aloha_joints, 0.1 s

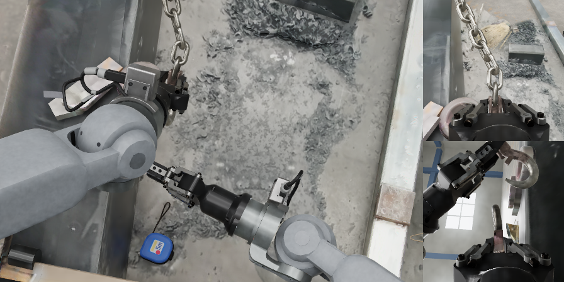R joints -54 65 -13 91 104 -14 -16, 465 97 63, 60 80 2, 7 -2 -100, 16. L joints -21 -54 79 -97 -106 13 -38, 608 15 68, 65 -30 -70, -42 -91 0, 23. Camera 126 34 973, 36 -6 -93, -17 -99 0
[-0.373, -0.950, 1.375, -1.694, -1.853, 0.221, -0.670, 0.24, -0.948, 1.129, -0.220, 1.581, 1.808, -0.240, -0.286, 0.17]

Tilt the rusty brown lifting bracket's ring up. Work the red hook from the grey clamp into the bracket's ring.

[-0.350, -0.877, 1.357, -1.769, -1.814, 0.235, -0.665, 0.00, -0.948, 1.129, -0.220, 1.581, 1.808, -0.240, -0.286, 0.00]
